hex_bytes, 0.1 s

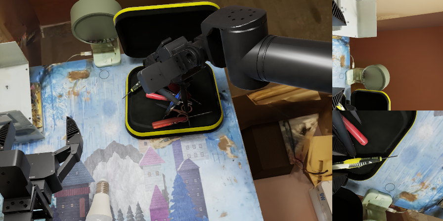R -25 821 457, -44 86 24, -49 -46 74, 29. L -223 647 268, -10 27 96, 99 0 10, 94. Camera 863, 0 92 40, 100 0 0

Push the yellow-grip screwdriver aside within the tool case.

7F98077FA800800800AEA800800800800800800000
